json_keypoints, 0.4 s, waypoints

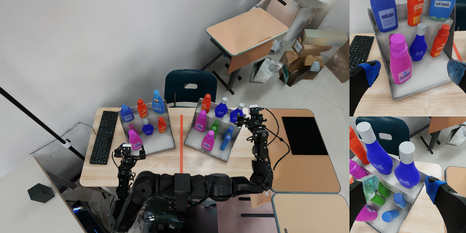R 407 -338 387, 86 11 -49, 13 -99 1, 61. L 255 275 288, 94 -1 -34, -1 -100 -1, 92. Camera -180 11 1345, 51 3 -86, 3 -100 -2
{"right": {"points": [303.4, -350.5, 446.4, 401.9, -297.5, 386.9, 412.4, -377.9, 387.9]}, "left": {"points": [142.3, 275.6, 328.7, 254.6, 219.0, 287.4, 255.6, 330.8, 288.1]}}

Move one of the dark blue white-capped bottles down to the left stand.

{"right": {"points": [312.0, -355.0, 453.6, 411.1, -303.5, 394.1, 420.2, -383.7, 394.5]}, "left": {"points": [142.5, 275.6, 329.1, 254.8, 218.9, 287.7, 255.7, 330.7, 288.1]}}
